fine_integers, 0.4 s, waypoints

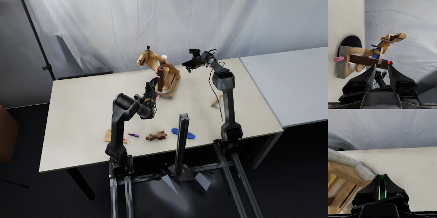R 585 -218 119, 55 33 -76, 19 -94 -27, 11. L 390 58 182, 96 -26 -4, 9 16 98, 31. Camera -560 166 1146, 62 -12 -78, -18 -98 0
58478,-21770,11889,-26743,-1446,-8692,1113,38988,5818,18228,12398,11352,8592,3054

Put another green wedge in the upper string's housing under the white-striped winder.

51278,-14377,21317,-22905,3907,-8755,0,35905,-6618,23592,10407,11555,4333,2968
